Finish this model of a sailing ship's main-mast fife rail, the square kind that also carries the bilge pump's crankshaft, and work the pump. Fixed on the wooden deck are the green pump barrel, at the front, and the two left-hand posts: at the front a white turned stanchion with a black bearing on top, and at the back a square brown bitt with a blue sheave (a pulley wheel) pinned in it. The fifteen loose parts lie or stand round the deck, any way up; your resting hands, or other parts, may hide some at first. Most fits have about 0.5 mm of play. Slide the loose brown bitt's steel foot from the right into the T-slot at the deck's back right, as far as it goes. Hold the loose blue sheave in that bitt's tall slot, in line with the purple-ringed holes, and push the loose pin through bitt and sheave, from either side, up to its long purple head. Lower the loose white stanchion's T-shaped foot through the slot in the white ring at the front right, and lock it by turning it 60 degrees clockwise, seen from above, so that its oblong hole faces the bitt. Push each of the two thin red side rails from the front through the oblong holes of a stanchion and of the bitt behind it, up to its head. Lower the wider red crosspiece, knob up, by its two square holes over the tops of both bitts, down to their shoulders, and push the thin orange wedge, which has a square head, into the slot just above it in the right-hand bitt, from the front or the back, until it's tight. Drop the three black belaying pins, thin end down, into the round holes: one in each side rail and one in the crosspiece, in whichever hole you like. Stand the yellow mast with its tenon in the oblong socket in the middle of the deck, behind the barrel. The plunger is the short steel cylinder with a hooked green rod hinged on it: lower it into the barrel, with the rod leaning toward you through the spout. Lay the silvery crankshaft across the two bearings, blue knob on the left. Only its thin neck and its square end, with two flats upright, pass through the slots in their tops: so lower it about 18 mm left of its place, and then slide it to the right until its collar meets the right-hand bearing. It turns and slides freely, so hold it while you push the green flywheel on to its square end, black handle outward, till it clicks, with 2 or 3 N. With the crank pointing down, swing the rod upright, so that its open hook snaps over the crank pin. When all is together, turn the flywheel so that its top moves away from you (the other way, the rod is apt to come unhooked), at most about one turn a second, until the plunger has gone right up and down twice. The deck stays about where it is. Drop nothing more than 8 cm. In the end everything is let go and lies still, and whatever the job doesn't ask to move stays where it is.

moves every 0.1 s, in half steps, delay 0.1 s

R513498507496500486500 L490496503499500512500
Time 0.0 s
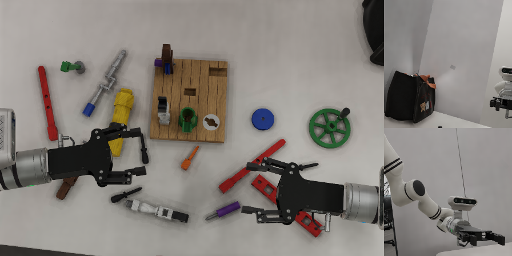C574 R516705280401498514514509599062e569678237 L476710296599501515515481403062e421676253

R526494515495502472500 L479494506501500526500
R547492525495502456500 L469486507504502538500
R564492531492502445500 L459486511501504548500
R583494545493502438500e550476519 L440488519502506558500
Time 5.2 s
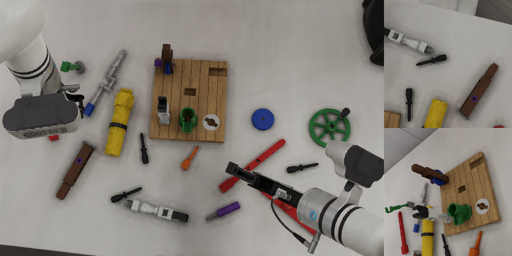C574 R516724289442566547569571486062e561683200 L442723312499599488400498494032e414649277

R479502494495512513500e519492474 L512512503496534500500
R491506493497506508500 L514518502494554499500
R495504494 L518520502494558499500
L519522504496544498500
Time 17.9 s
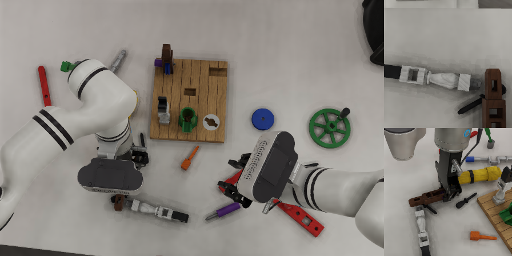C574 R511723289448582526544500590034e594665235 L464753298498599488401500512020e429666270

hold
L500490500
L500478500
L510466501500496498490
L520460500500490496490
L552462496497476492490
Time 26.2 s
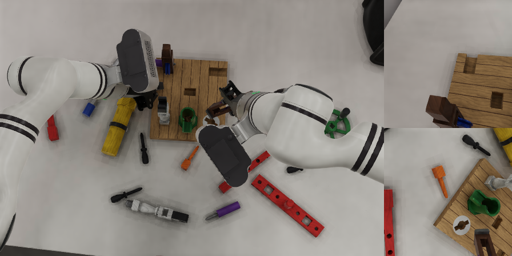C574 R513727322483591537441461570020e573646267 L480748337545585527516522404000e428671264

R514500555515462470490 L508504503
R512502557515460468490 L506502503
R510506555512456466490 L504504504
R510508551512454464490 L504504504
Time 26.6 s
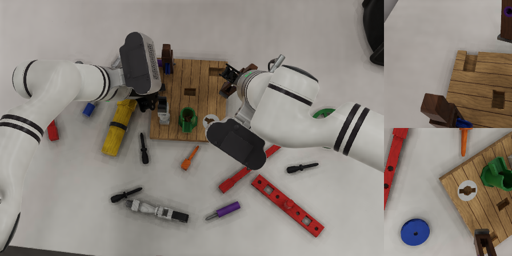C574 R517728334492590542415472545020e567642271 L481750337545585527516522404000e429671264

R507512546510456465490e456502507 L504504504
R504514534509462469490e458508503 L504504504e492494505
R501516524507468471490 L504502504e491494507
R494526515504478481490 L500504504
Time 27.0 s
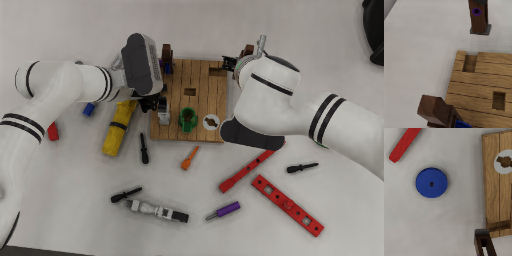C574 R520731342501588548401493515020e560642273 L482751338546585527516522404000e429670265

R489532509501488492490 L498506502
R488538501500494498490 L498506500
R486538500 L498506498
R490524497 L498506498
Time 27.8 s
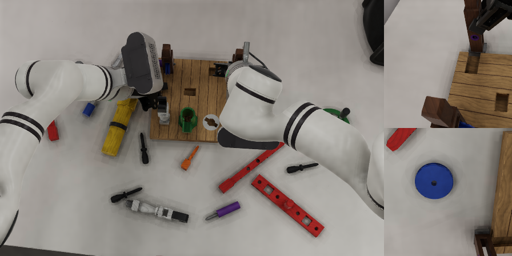C574 R517739344502587549400499506020e552646271 L482751338546584528516523404000e429670265

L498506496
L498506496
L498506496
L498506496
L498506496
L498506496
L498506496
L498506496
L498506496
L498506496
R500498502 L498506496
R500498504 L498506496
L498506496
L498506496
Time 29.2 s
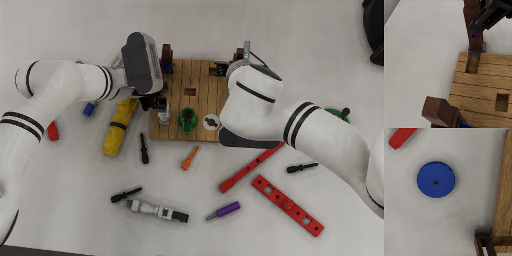C574 R518739345502587549400499506020e552646271 L482751338546584528516523404000e429670265

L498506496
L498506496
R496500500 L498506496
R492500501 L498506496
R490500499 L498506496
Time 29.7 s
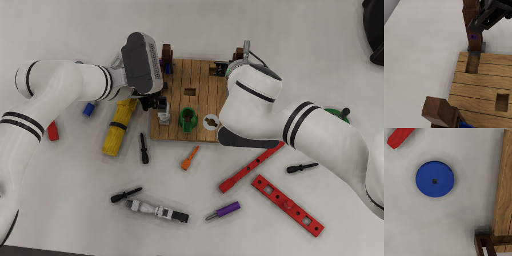C574 R517739345502587549400499507020e552646271 L482751338546584528516523404000e429670265

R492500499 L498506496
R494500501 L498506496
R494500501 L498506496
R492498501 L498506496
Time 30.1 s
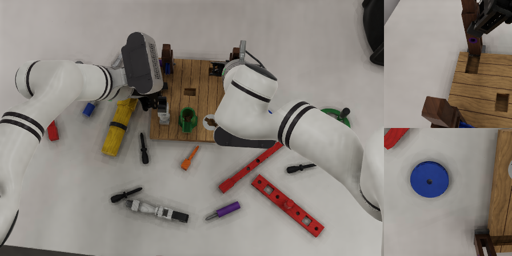C574 R516739345502587549400499506020e550646271 L482751338546584528516523404000e429670265

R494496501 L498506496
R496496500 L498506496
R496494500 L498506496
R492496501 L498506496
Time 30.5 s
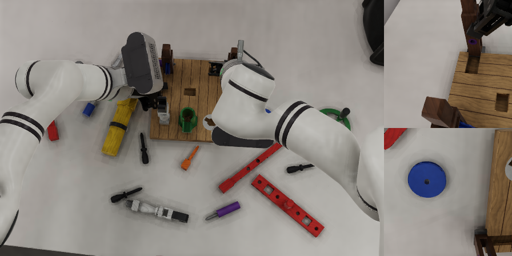C574 R515739345502587549400499507020e549646271 L482751338546584528516523404000e429670265

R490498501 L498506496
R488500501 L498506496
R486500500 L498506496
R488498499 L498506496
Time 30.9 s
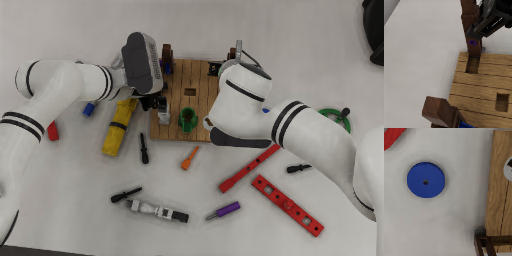C574 R515739345503587549400500507020e548646271 L482751338546584528516523404000e429670265

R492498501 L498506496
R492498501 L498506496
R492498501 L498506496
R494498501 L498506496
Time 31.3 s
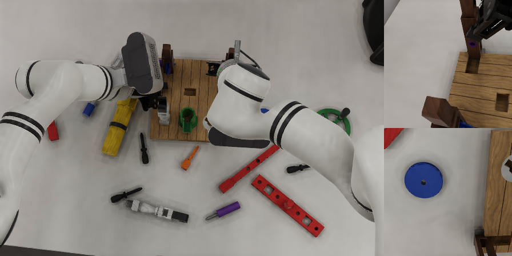C574 R514739345503587549400499507020e548646271 L482751338546584528516523404000e429670265

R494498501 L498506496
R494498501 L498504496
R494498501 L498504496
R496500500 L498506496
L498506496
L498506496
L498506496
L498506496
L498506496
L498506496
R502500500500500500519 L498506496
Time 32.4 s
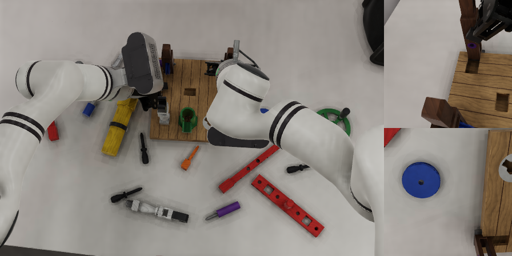C574 R514739345502587549400499507020e548646271 L482751338546584528516523404000e429670265

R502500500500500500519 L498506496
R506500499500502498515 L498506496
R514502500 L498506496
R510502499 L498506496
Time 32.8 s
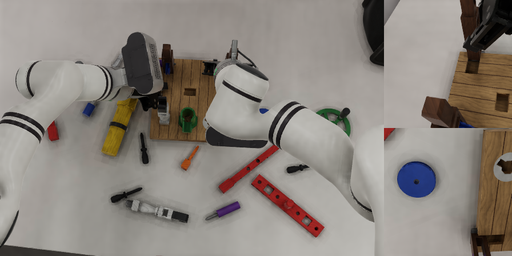C574 R512739345501587549400498506037e548646271 L482751338546584528516523404000e429670265

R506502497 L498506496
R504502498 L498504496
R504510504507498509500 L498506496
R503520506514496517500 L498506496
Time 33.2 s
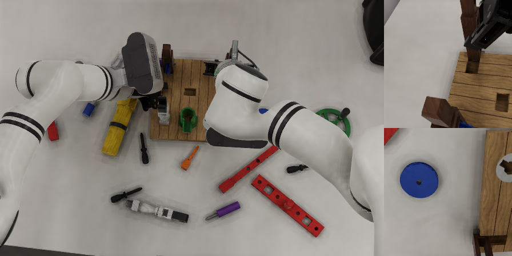C574 R512739345501587550400497506037e549647271 L482751338546584528516523404000e429670265

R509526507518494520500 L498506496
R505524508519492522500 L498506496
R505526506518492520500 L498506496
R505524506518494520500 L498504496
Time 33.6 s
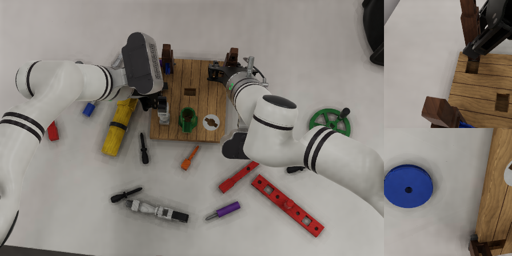C574 R513744346486579560402482500037e560653267 L482751338546584528516523404000e429670265

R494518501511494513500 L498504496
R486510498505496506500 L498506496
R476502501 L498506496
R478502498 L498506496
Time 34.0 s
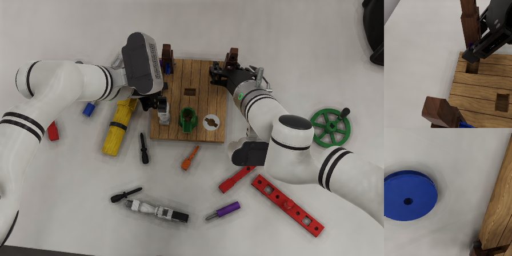C574 R512747347478573565403475496037e564659263 L482751338546584528516523404000e429670265

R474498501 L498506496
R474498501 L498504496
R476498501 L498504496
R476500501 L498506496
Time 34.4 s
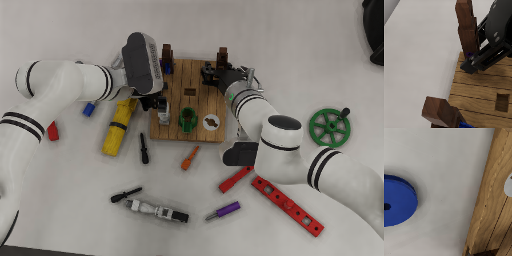C574 R508747347478573565403475495037e561659263 L482751338546584528516523404000e429670265

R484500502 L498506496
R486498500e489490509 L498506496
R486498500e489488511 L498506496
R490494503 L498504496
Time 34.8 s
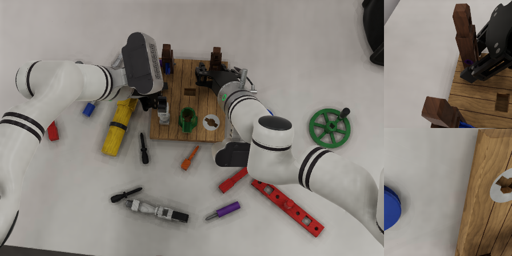C574 R505747347478573565403475496037e558659264 L482751338546584528516523404000e429670265

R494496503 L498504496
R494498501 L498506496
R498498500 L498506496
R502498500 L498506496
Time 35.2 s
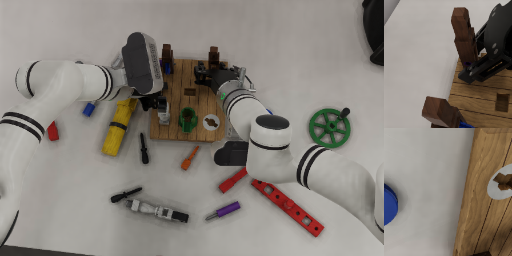C574 R505747347478573565403475496038e558658265 L482751338546584528516523404000e429670265

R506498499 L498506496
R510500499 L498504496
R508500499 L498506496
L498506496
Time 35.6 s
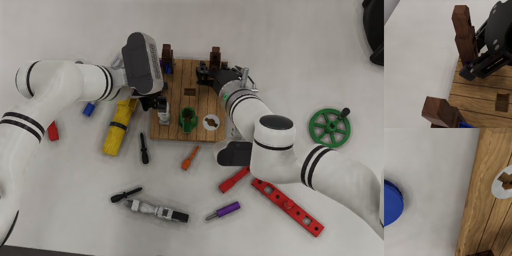C574 R506747347478573565403475495038e559658264 L482751338546584528516523404000e429670265

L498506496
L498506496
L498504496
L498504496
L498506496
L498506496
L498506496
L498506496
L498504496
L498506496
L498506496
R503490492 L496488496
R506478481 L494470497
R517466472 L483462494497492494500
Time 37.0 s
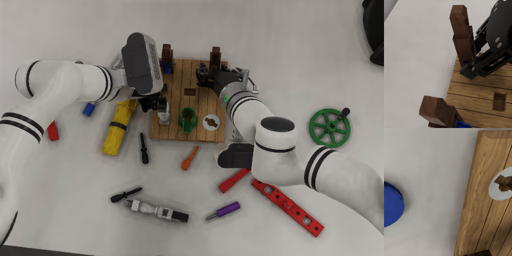C574 R506745345477573565404474495038e562657265 L482750338545585527516522404000e428670264

R525458467 L472468485495484489500
R541468471485500492500 L458478466484472482500
R554478476472500483500 L459476456477462474500
R562472481465498478520 L468476449475460473500
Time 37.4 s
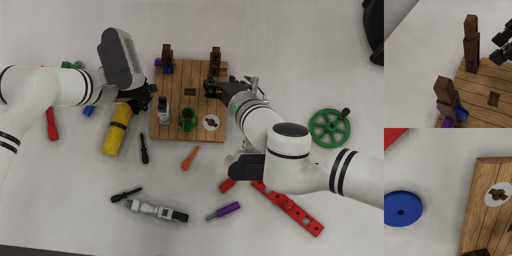C574 R511740337480578559403478496038e569651266 L477743333550582528533512406000e422673258

R563472471459496478520 L482478444475460473500
R566470475458498481512 L498478446475464473500
R561474473458498481500 L508480449475468475500e486514449
R542478475466500486500e469488509 L517478454477470476500e489512453
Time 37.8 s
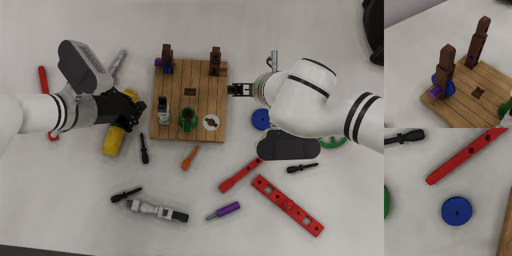C574 R525735331493594532400494495057e568635273 L474738322558576529558486420000e418678246

R527486475473498489500e466500506 L517478456477470476500
R512498481483498494500 L532476446471466473500
R495498494 L547474436466462469500
R490500497 L565474434466464469500e521516437
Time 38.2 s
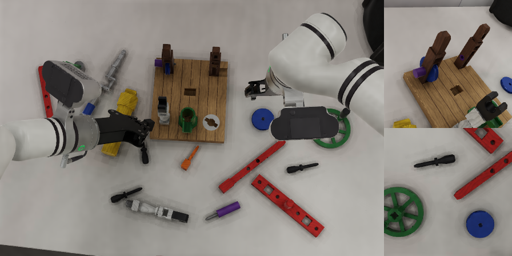C574 R531733328499599517400500495057e563633275 L479733312564571529571460442000e419681236

R496500498 L575476433467466471500e523512439
R496498500 L563478455477476478500
L551484468484484484500
L527490487493492491500
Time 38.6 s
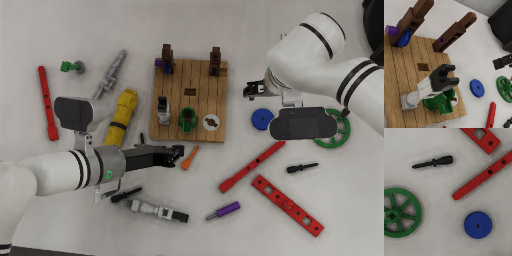C574 R531733328499599517400500495057e562633275 L493729300570565529571437468000e424683225

L510494497e492498497
Le486498504
L498498504
L500498504
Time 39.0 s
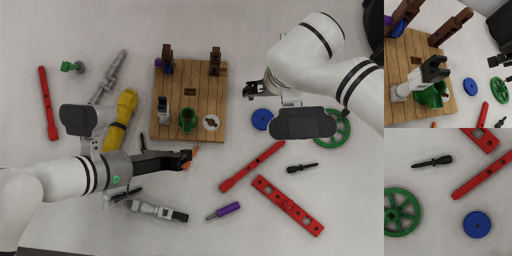C574 R530733328499599517400500495057e562633275 L495728299571564529570435471000e425683224

L500496504
hold
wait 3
R501526488
R501552476
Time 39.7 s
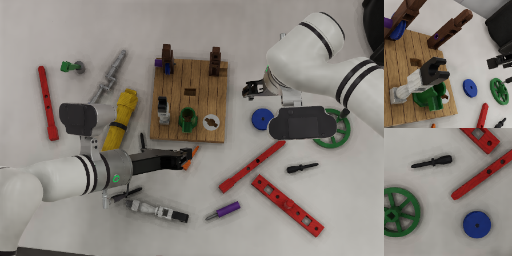C574 R530733328499599517400500495057e562634275 L495728299572563529570435471000e425683224

R503564470
R501556476
R502546480
R500530486
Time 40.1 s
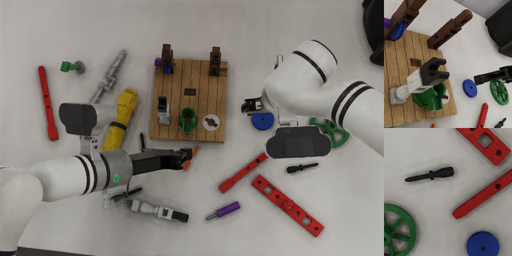C574 R531744323499599517400500495057e563639273 L495728299572563529570435471000e425683224

R499524494
R500524500
R502526500
R500522498
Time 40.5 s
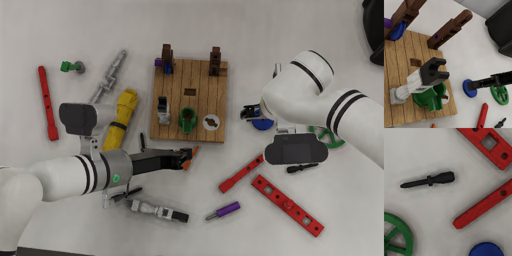C574 R531749322499599517400500495057e562643272 L495728299572563529570435471000e425683224

R500518498
R502510498
R502510498
R502512500
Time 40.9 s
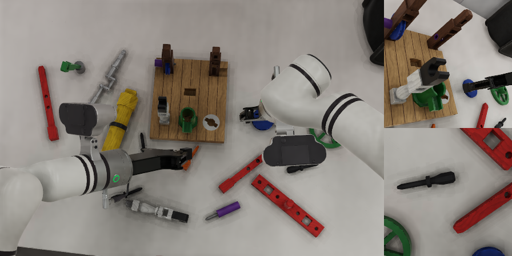C574 R531752322499599517400500495057e560645272 L495728299572563529570435471000e425683224

R502514500
R500512500
R498508498
R498504498
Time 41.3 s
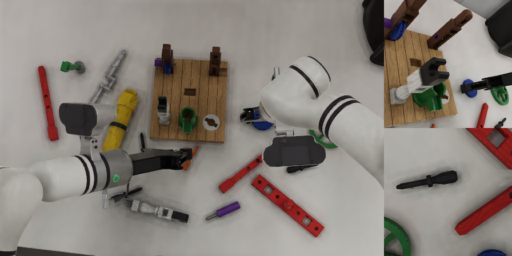C574 R531754323499599517400500495057e559646271 L495728299572563529570435471000e425683224

hold
R500502500500502502460
R500502500500502502460
R502502500500500500460
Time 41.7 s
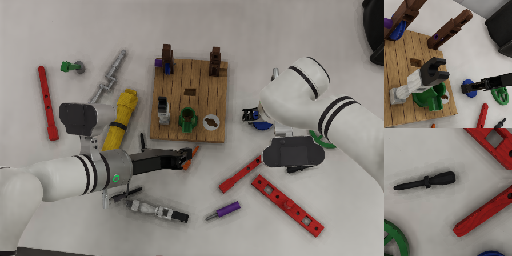C574 R531754323499599517400500495044e559646271 L495728299572563529570435471000e425683224

R502502500500500500460
R502502500500500500460
R502500500500500500460
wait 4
R502492500 L498502500498498500519
R500482500 L498502500498498502519
